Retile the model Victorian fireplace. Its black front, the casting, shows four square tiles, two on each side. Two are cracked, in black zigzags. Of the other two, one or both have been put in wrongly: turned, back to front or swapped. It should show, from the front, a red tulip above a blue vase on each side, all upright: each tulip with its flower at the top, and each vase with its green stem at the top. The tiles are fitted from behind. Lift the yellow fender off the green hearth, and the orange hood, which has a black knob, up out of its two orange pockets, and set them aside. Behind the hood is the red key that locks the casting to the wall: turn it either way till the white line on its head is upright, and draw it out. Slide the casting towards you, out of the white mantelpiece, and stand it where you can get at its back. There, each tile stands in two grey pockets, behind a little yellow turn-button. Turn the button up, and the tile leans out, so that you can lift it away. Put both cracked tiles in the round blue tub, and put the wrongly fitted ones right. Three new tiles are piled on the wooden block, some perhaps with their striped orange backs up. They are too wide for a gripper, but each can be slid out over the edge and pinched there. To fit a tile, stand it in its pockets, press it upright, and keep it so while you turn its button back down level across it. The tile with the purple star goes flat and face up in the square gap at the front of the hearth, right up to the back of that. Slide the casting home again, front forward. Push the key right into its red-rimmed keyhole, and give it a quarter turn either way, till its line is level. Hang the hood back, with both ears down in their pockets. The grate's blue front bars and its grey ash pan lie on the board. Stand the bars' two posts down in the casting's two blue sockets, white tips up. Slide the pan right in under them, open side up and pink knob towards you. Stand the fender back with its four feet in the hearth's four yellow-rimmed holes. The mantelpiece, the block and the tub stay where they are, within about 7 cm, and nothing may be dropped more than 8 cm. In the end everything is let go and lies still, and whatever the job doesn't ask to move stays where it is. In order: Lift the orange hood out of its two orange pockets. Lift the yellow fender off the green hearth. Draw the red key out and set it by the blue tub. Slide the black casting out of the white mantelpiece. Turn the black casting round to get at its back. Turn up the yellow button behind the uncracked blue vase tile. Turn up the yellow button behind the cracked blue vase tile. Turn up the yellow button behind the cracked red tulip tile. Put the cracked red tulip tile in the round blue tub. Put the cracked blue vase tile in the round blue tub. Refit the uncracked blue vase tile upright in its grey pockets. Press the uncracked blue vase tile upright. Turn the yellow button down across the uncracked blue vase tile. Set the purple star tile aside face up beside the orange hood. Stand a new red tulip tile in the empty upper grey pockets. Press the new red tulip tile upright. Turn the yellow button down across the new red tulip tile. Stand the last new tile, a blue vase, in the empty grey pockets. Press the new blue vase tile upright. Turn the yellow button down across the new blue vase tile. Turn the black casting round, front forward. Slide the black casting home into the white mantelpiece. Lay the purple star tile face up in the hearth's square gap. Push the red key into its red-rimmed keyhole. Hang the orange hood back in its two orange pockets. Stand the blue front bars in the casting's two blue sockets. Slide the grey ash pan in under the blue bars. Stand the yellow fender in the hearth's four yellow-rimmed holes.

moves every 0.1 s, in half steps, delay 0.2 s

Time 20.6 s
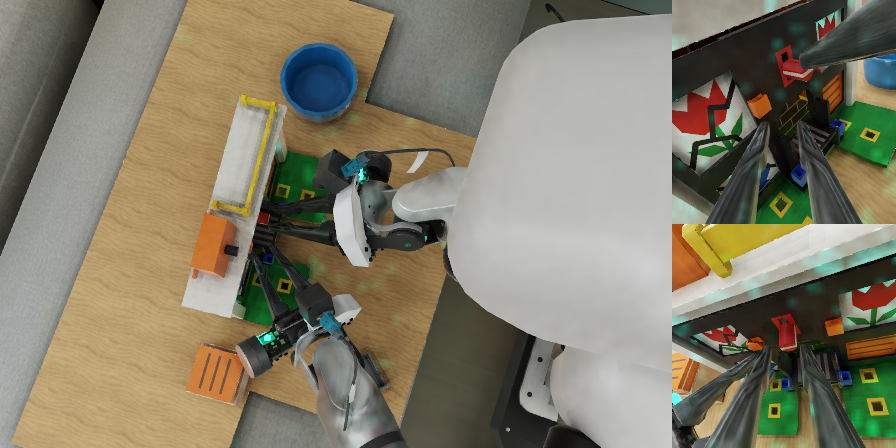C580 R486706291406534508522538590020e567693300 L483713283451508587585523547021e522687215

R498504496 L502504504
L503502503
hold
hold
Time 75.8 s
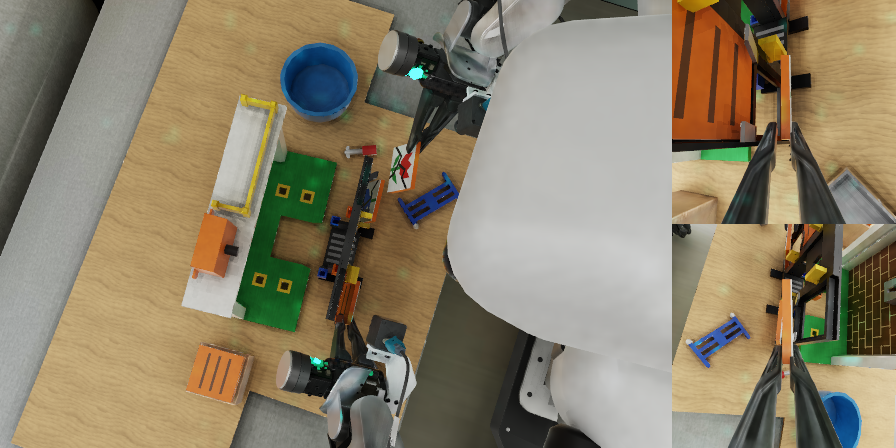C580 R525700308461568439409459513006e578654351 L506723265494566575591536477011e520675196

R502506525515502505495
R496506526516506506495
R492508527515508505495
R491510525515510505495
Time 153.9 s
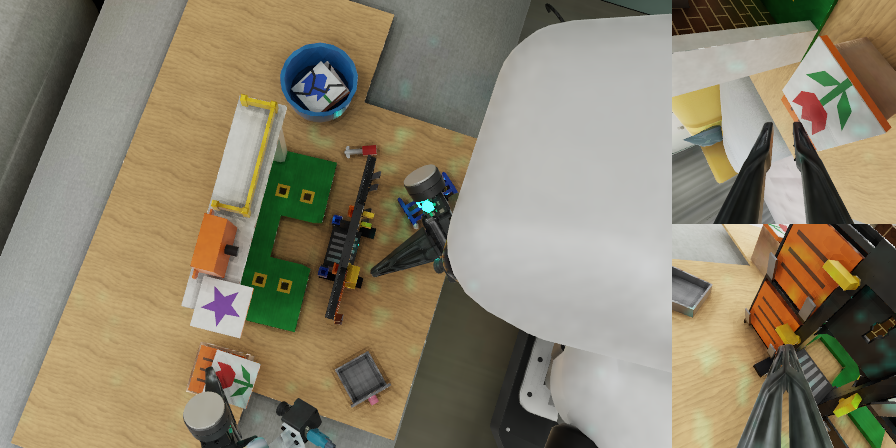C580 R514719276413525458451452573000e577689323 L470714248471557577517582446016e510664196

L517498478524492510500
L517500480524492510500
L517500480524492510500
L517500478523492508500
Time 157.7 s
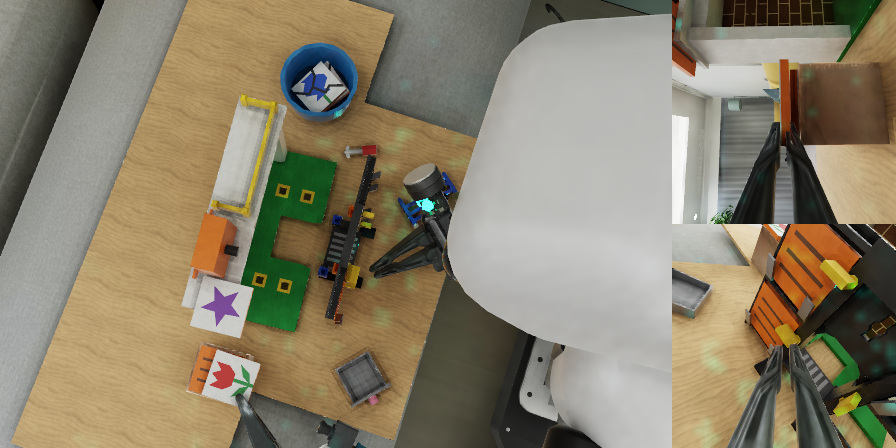C580 R514718277413526458451456575013e577689324 L476719243451500587500600500006e528686205

R502488506485500489500 L501490497500500500495
R504488505483500490500 L503478497
R504488505483500492500 L507476497507502491495e525504487
R503488507485498491500 L510476502516504480495e524506494
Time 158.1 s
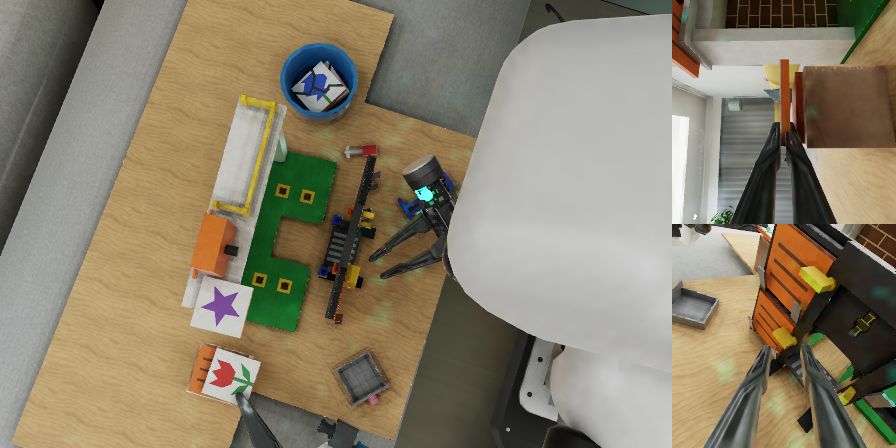C580 R515716278415527454448469579021e578688326 L477717243451500587501600500005e529686204

R503486507483498490500 L512480508522502475495
R502486506483500490500 L513484510523504473495
R504488505485500489500 L513484510522504471495
R504488505485500491500 L514484512522504471495
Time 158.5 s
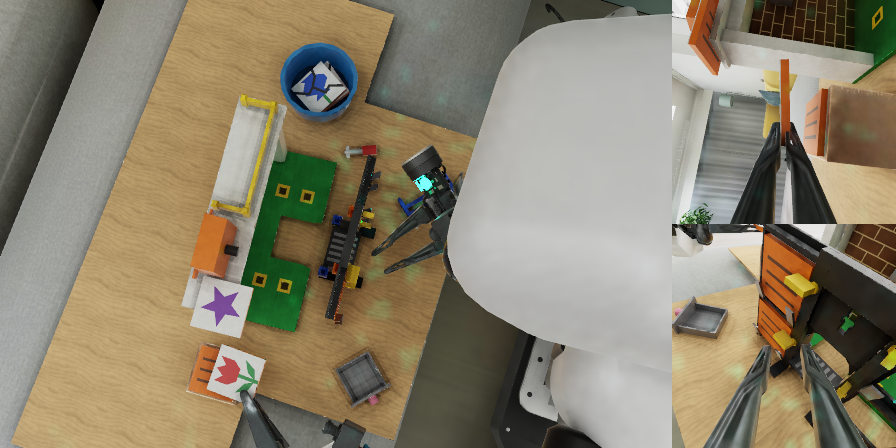C580 R516713279417527451445482582021e579687328 L478713244453497588513599510005e532687202

R502488506483500492500 L514484512522504471495
R502488506483500490500 L514484512522506471495
R502488506485500489500 L514486512523506473495
R504488505485500489500 L514484512523504473495
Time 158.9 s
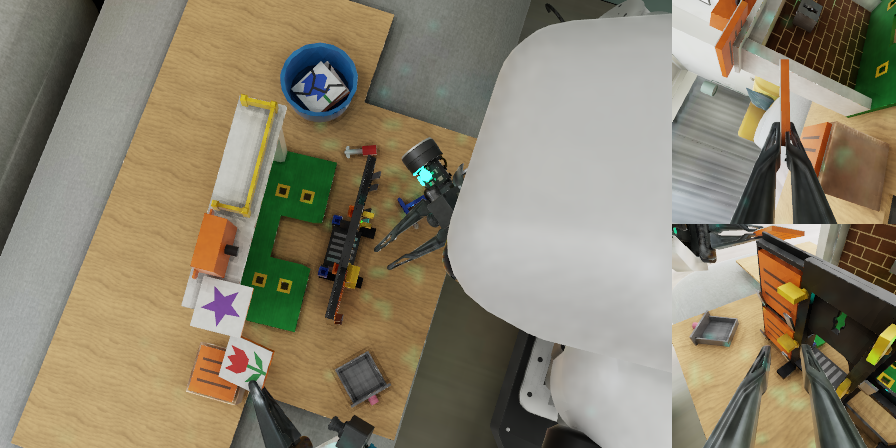C580 R516711280420527447444498583021e581685330 L482709247456492589538588527005e535687201

R502488506483500490500 L514484512522504471495
R502488506483498490500 L514486512522504471495
R502486506483500492500 L514486512524504470495
R502488506485500491500 L514486513524504470495
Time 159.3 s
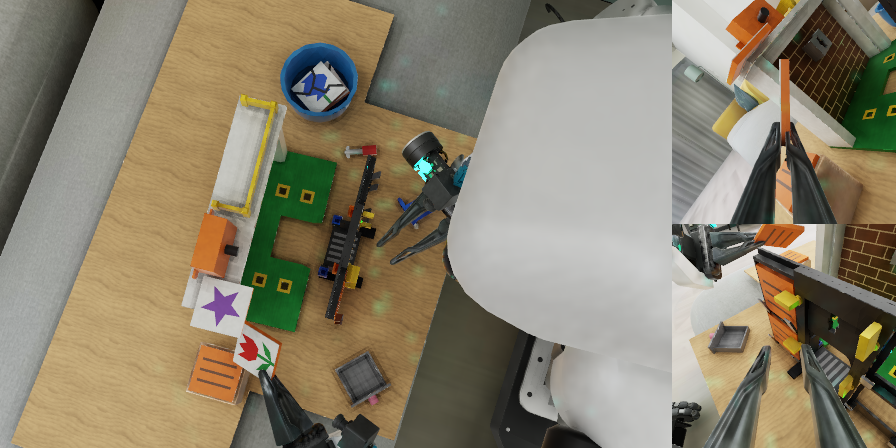C580 R517708281422527443445513582021e582684331 L485706250457486589557572539005e538688201

R502488506485500489500 L514486513522504471495
R500488506483500490500 L514486513522504471495
R502488506483500490500 L514488513522504471495
R503486507485500489500 L514488513522504471495
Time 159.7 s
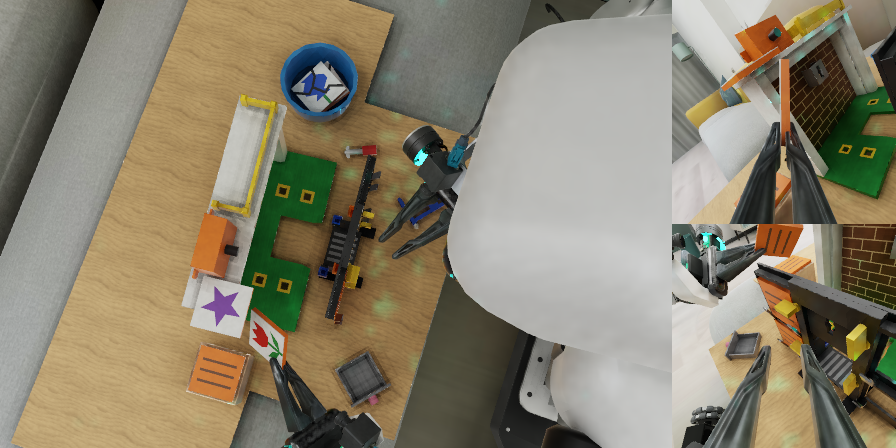C580 R517705282424525440446527580021e582683333 L488703253456481588573550547005e541689202

R500486506485498491500 L513488514524504470495
R500488506483498492500 L513488514524504470495
R500488506483500490500 L514488513522504471495
R499488507485500489500 L515488515522504471495
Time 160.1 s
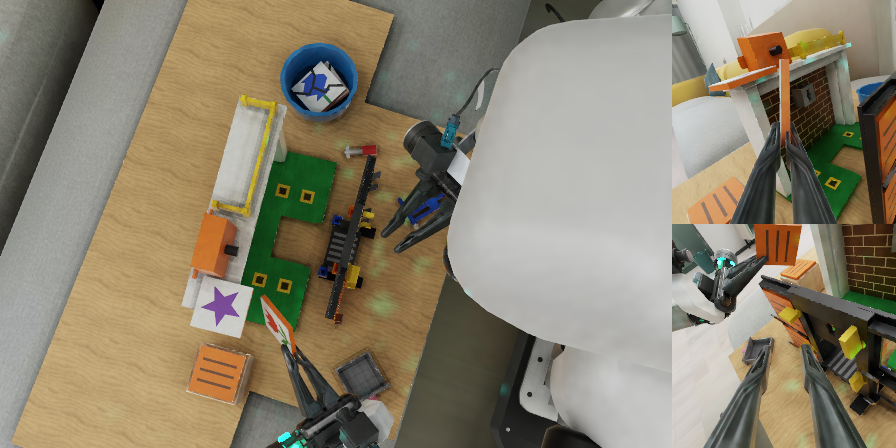C580 R518703283426523437448540575021e583682334 L491700256454476586583523551005e545690204

R500488506485500491500 L515488515522504471495
R499488507483500492500 L515488515522504471495
R499488507483500490500 L515490515524504470495e510498498
R499488507485500489500 L516490517524506470495e507498495
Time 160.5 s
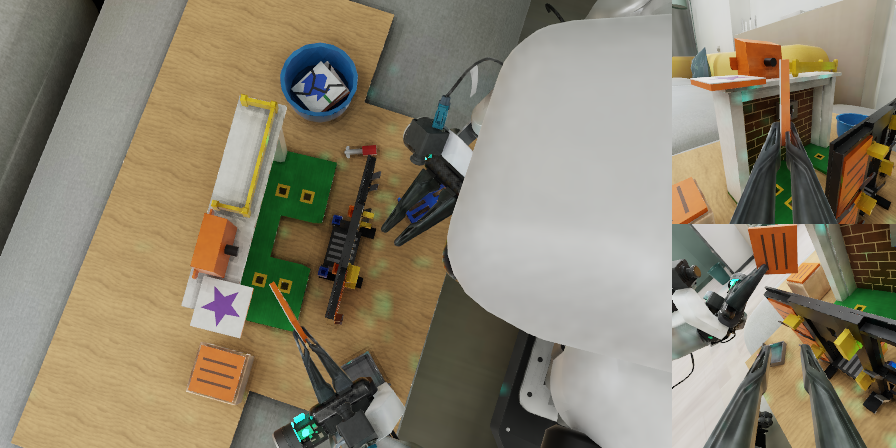C580 R518700285428521434451553569021e583680335 L494698259451472583587496550005e548691206

R499486507485498489500 L516490517521506472495
R499486507483498492500 L517490515522504471495
R497486508483500492500 L517490515524504470495
R497488508485500491500 L516490517524506470495
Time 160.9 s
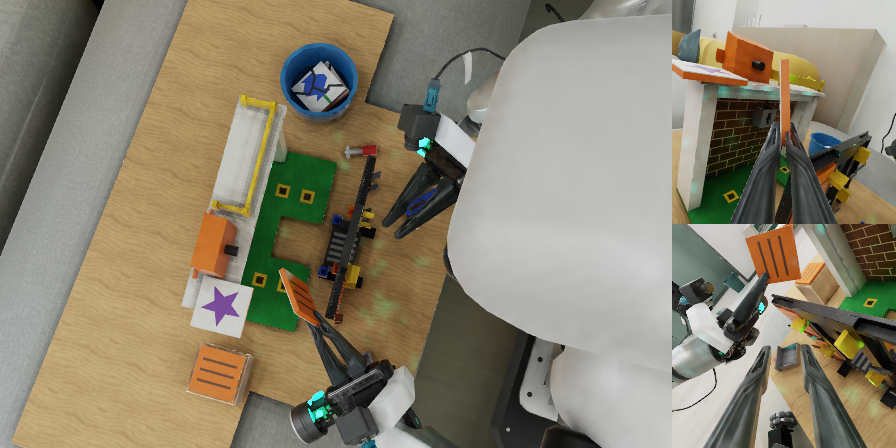C580 R518698286430518431456565562021e583679336 L497696263447469579584468544005e551691207

R499488507485500491500 L517490519522506471495e506500500
R497486508483500492500 L517490519522504469495e506498498
R497486508483498492500 L516492517522506469495
R497486508485498489500 L516492517522506471495
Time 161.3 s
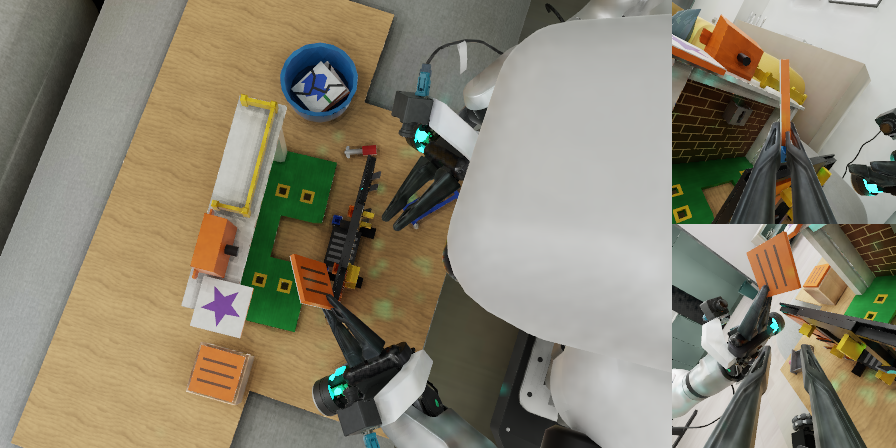C580 R517695288431514429461575553021e583678337 L500693267443467576576443532005e554691208

R497488508485500489500 L516492517522504471495
R497488508485500491500 L517492519524504470495
R497486508485500491500 L515494520522504471495
R497486508485500491500 L515494520522504469495
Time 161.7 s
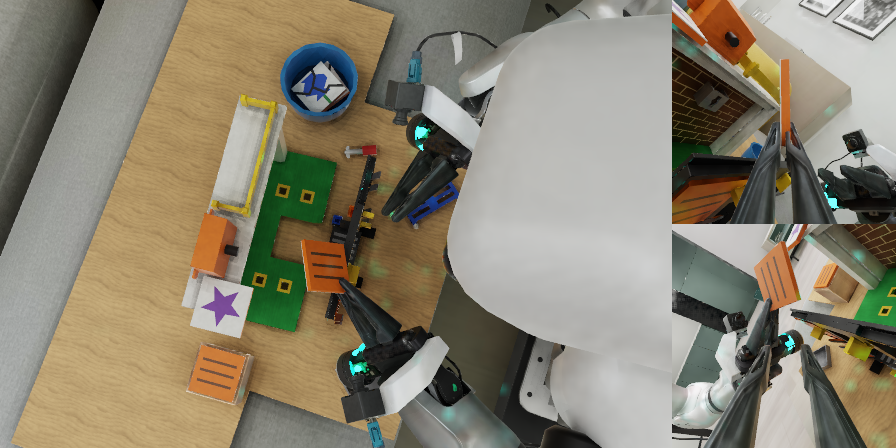C580 R517693289432511427468584543021e583677338 L504692271439468573562423518005e557691210

R496486506483500492500 L517492519522504471495
R496488506486500493500 L516494517521504474495
R498492505491500495500 L509498511512502482495
R498492505491500495500 L508496509511502485495
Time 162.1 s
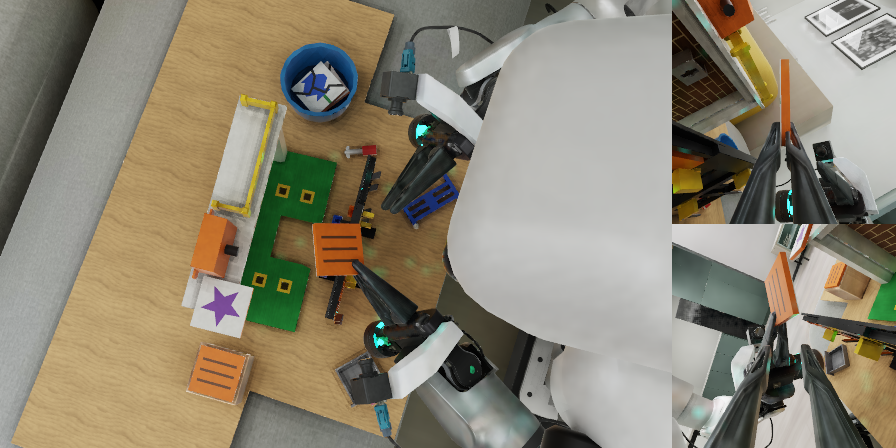C580 R516690290433507426473590533021e583677339 L507690274435469570546411504005e560691213

R498492505489500494500 L509496511516504480495e500500500
R496492506491500495500 L510496513514504481495e497500499
R496492506491500495500 L509496511511502485495
R498492505491500495500 L508496509513502484495
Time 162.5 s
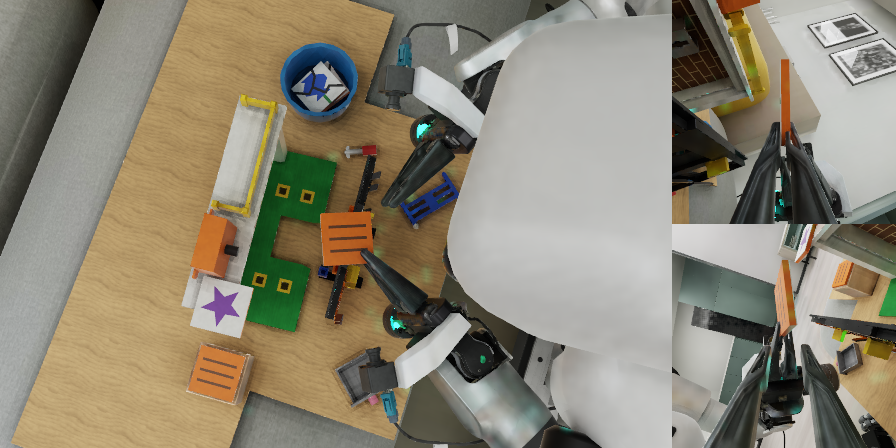C580 R516689291433505426478594526021e583676339 L509689277433471568532406492005e562691215

R498494505494500496500 L508498508511502485495
R498494505494498496500 L506498508509502485495
R497496503e502506495 L504500505507500491495
R496498500e501510491 Le486502493
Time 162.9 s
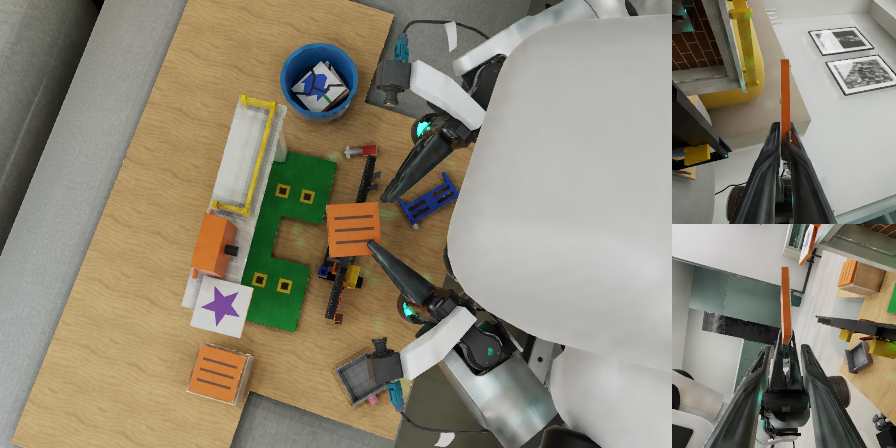C580 R516687292434503425481596520021e583676340 L511688279431473567522404484006e563691216

R495502493 Le482504488
R495502493
R493502494
R494500496
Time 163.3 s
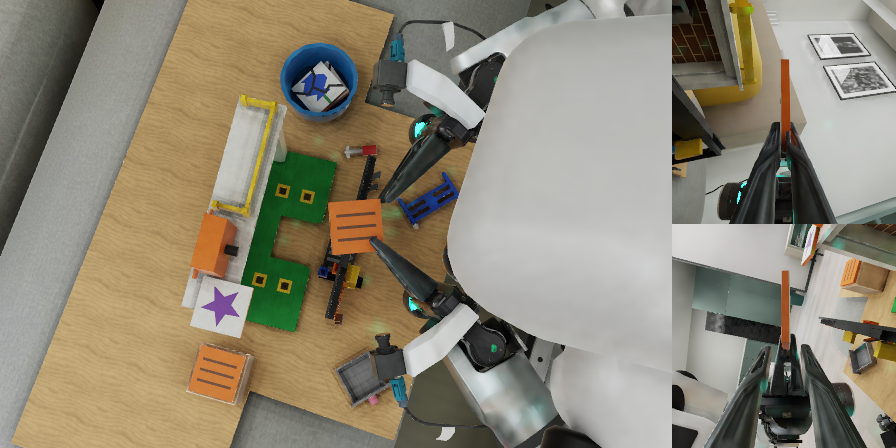C580 R515687292434502425482597518021e583677339 L511688280430473566518404480006e561691215

R494500496
R496500495
R496500495
R494500496
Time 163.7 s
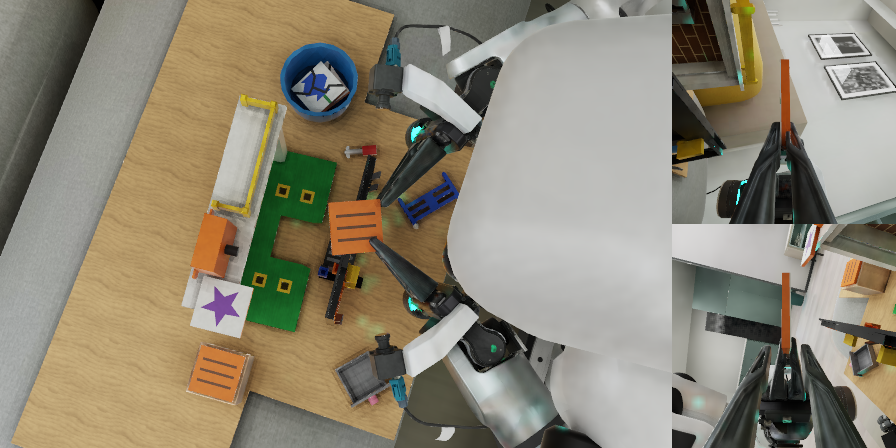C580 R514687291434502425482597518021e582678338 L511688280430473566518404480006e561691215

R494500496 Le489502494
R496500495 Le486502493
R496500495
R494500496
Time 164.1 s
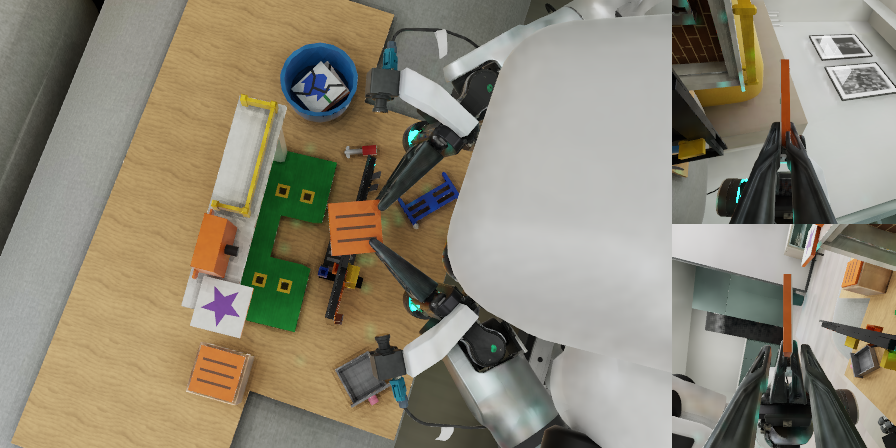C580 R513687290434502425482597518021e581679337 L511688280430474566518404480006e560691214

R494500496
R494500496
R495500498
hold
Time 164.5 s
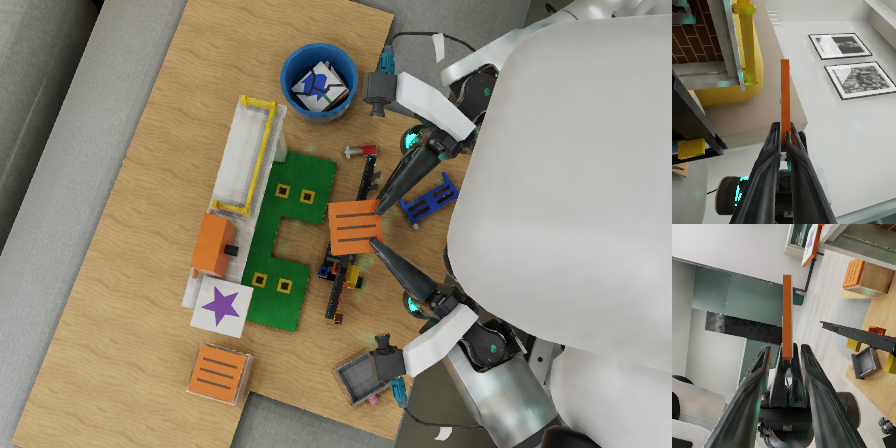C580 R513687289434502424482597518021e580679337 L511688280430474566518404480006e559691214

hold
hold
hold
R500500500500500500479
R500500500502500499479
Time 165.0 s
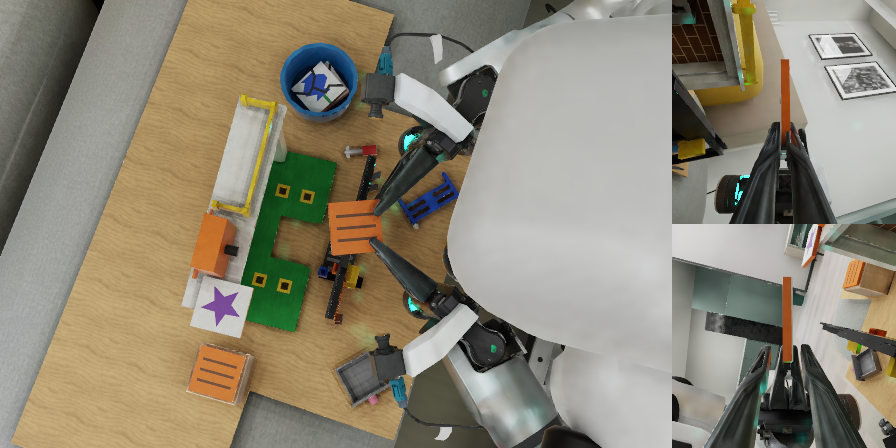C580 R512687289434502425482597518021e580680337 L511688280430474566518404480006e559691214

R500500500502500499491
R500498500500500500495
R500498500501500502495
R500498500501500502495
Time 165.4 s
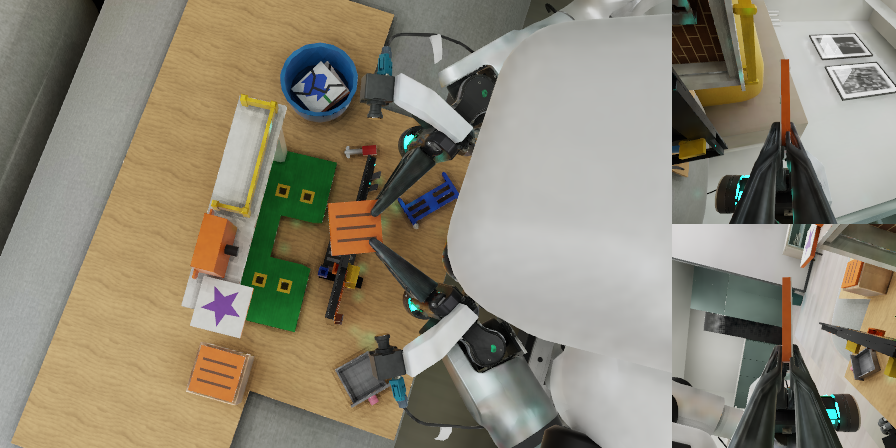C580 R512687289434503425483597519006e580680337 L511688280430474566517403481006e559691214

L501498502500502500514
L500498500500500500508
hold
hold
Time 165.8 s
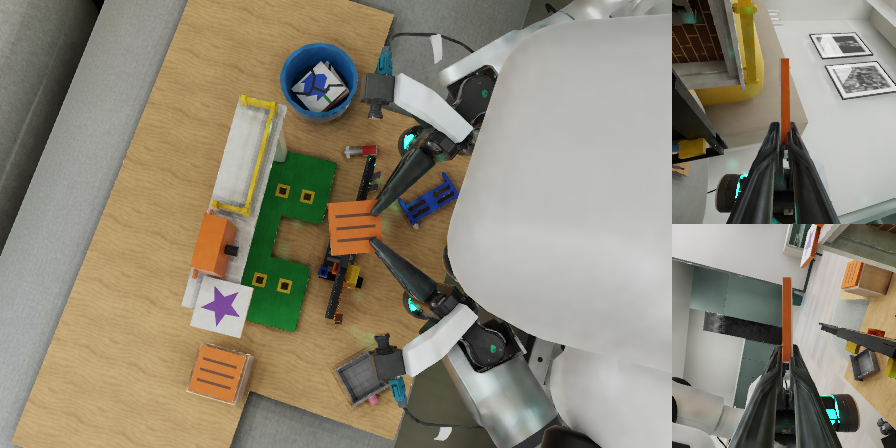C580 R512687289434503425482597519006e580680337 L511688280430474566518403481011e559691214

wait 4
L503502497
L508504492
R505504507512494508495 L509504492
R511508511526488515495 L511504491
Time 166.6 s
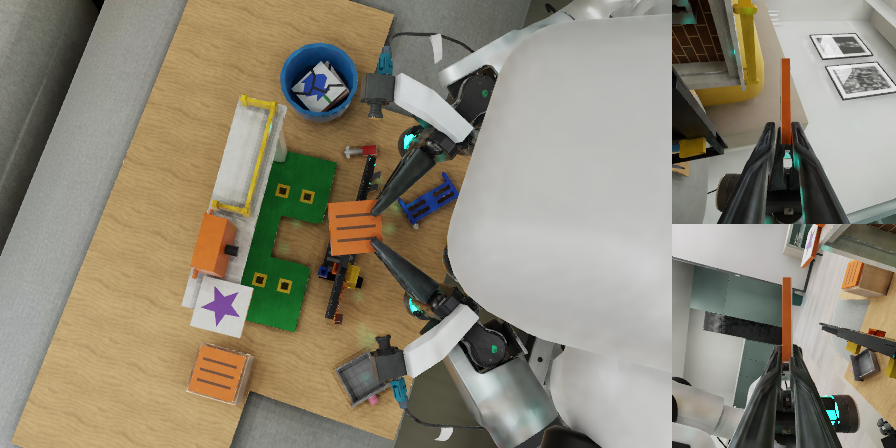C580 R512687289434503425482597519006e580680337 L511688280430474566517403481013e560691214

R512512512531488517495 L511504491498502501500
R511512511529488518495 L509504492
R511512511529486516495 L509506496494504502500
R512512512529486518495 L508510499488506503500
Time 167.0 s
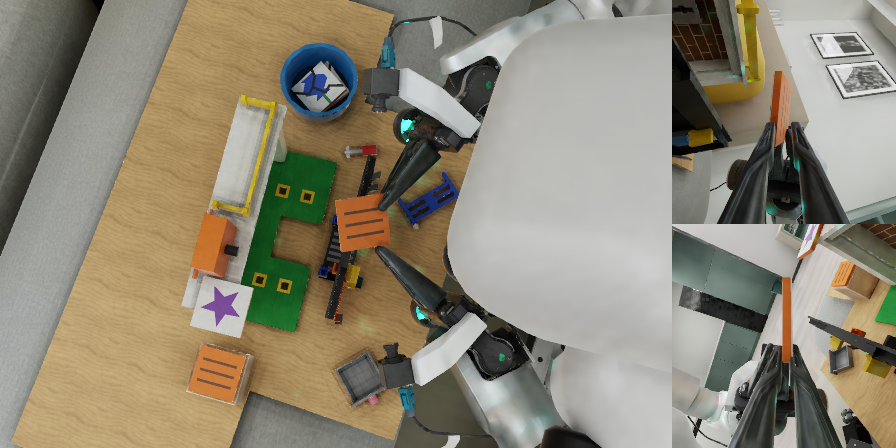C580 R514688290440509421469589534006e580677339 L514689278430475567518403482013e561690211

R512510512529488518495 L505512502486508502500
R512512512529488516495 L502510504484510503500
R512510512529488518495 L498510505484510504500
R512510512529488518495 L496510506484508504500
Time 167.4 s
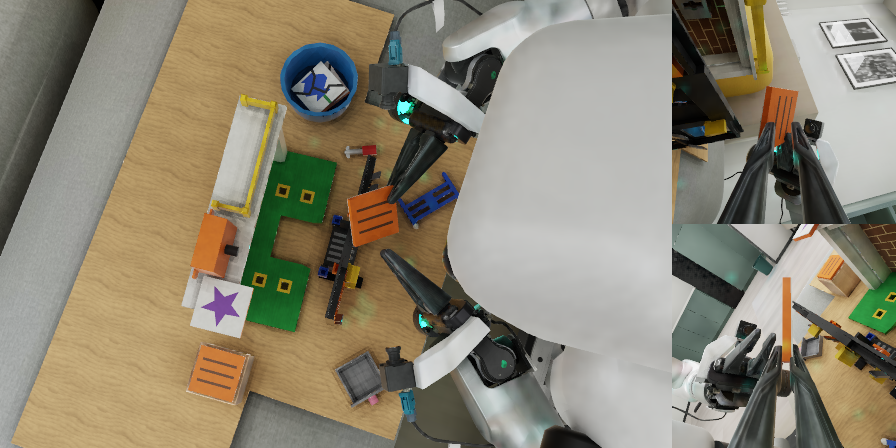C580 R517690293446519418454574548006e580674342 L515692278433480572518402489013e560690209

R512508512529486518495 L497512508483508505500
R512508512529488518495 L496510506483508505500
R512508512529488518495 L496510506484508504500
R512510512527488519495 L496508506484508504500
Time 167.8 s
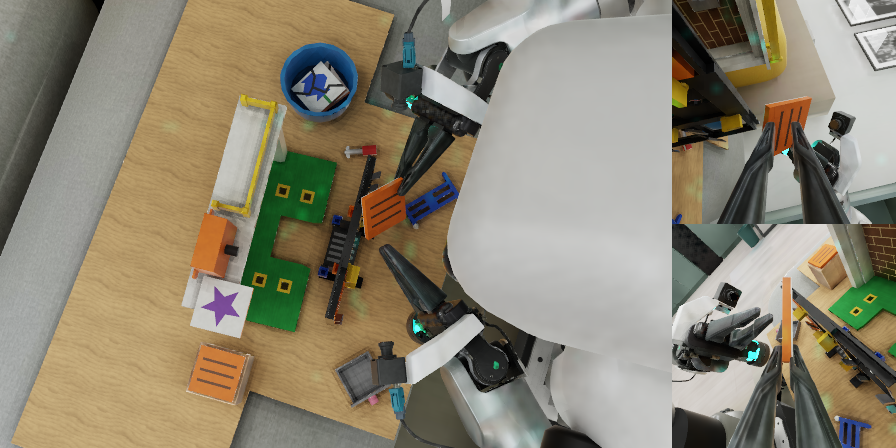C580 R519692295450530419439555557006e581671344 L515694279439487578521402500013e558690208

R511510511527488519495 L496510506484510503500
R511510511529488518495 L498510505484510504500
R511510511529488518495 L496510506484508504500
R511510511529488516495 L497510508483508505500
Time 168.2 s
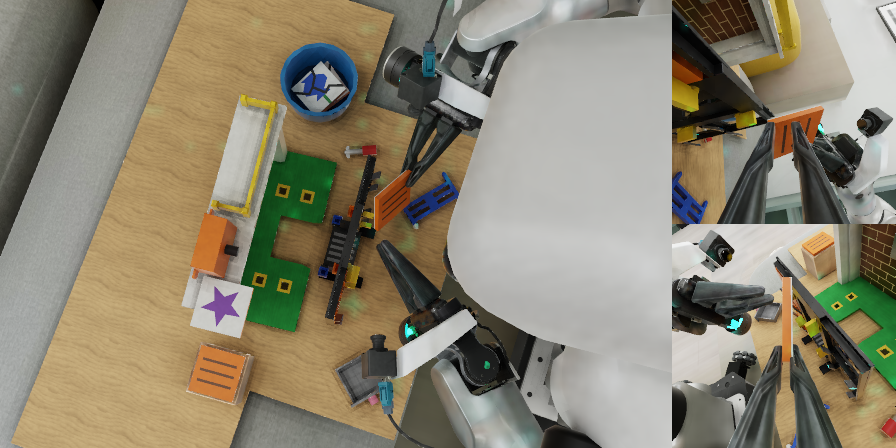C580 R521694298452540422427531561006e582668345 L514696280444495583523403510013e555690207

R509510511527488517495 L499510507483508505500
R507510510527488519495 L499510507484508503500
R506510508529488518495 L499508507484510503500
R506508508529486518495 L499508507484510504500
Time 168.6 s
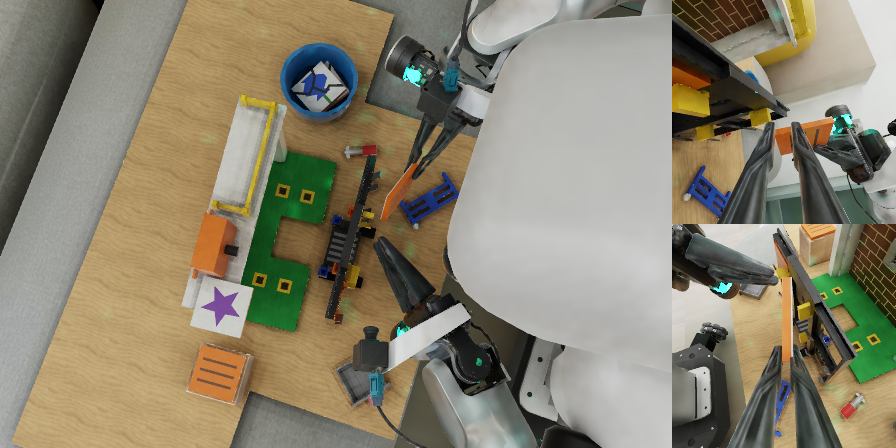C580 R523696300453549427419510558006e583666346 L514698282448503585527406520013e553691207

R502508506527488517495 L499510507484508504500
R497508503524490516495 L499510507486508504500
R498506501517494510495 L500506504490506502500
R496504500511494506495 L499504503492504501500
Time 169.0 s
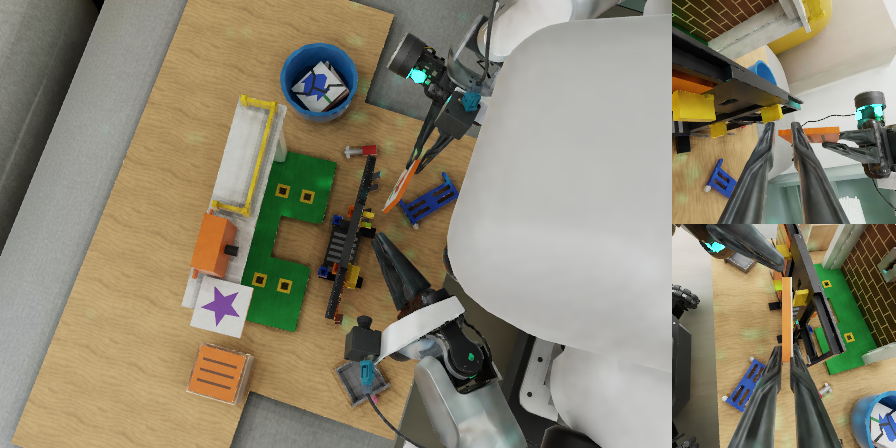C580 R524698302452559435414484549006e583665347 L513701283454514588530410530013e550691207

R493504499511494506495 L499504503494504502500
R491506499511496506495 L499504503494504502500
R494506500509496507495 L500506504494504500500
R496504500509496507495e491494504 L499504503494504500500
